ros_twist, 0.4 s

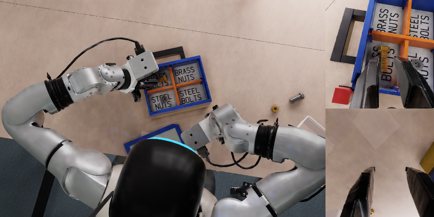R 200 -86 63, 3 -1 -100, 67 74 1, 37. L 272 97 86, 42 -57 -71, -77 -64 6, 17. Camera 56 7 920, 17 6 -98, 30 -95 0

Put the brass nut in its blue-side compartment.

right_twist: {linear: {x: 0.079, y: -0.110, z: 0.011}, angular: {x: -0.13, y: -0.19, z: 0.30}}
right_gripper: {position: 0.036}
left_twist: {linear: {x: -0.037, y: 0.006, z: 0.021}, angular: {x: -0.72, y: -0.12, z: -0.04}}
left_gripper: {position: 0.016}
